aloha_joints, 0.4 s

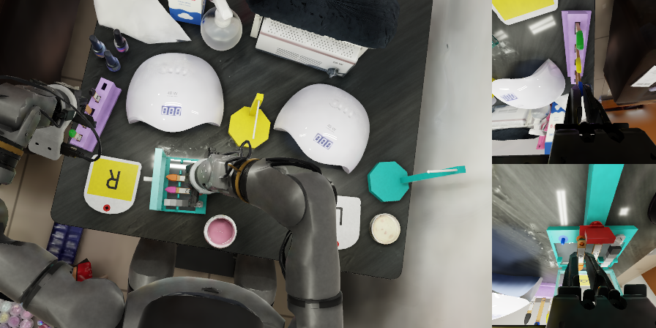R joints -110 -8 126 7 -83 -19 -10, 220 61 27, -2 31 -95, -100 -9 -1, 11. L joints -76 81 -70 15 89 -68 2, 314 275 106, 33 -6 -94, 21 98 1, 5. Camera 146 30 859, 15 -9 -99, 17 -98 11
[-1.324, 1.411, -1.223, 0.261, 1.559, -1.181, 0.043, 0.06, -1.912, -0.139, 2.198, 0.126, -1.449, -0.337, -0.175, 0.13]

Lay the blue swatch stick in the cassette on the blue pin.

[-1.356, 1.422, -1.209, 0.260, 1.548, -1.216, 0.048, 0.01, -1.903, -0.132, 2.200, 0.135, -1.454, -0.333, -0.174, 0.07]
